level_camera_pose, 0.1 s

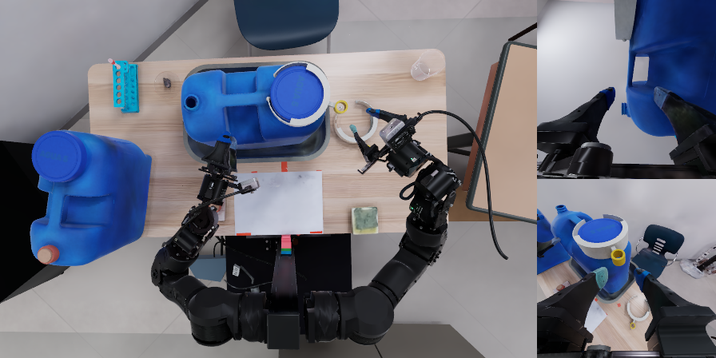R 161 773 107, -64 37 67, 72 -1 70, 41. L -123 811 75, 29 7 95, 1 100 -7, 60. Camera 1214, -4 100 -3, 100 4 0
R540693277436537567572499570041 L469703269529507595501600493060

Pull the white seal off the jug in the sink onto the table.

R538695278437537568573499569062 L469703269529507595501600493054
